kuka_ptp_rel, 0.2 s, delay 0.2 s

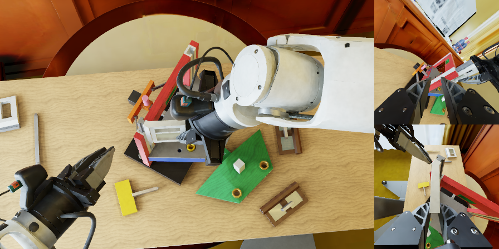R joints -18 -45 -15 -107 48 35 20, 333 -11 279, 3 48 -87, 100 -6 0, 10. L joints 54 -23 16 -102 -105 -37 -20, 315 126 261, 71 -65 -28, -28 -62 73, 21. Camera 110 14 1064, 29 -4 -96, -12 -99 0

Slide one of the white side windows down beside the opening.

R: PTP_REL {A1 -0.71, A2 -0.52, A3 -0.36, A4 1.04, A5 -0.41, A6 -0.81, A7 -0.26}
R: GRIP(0.0)
L: GRIP(20.1)
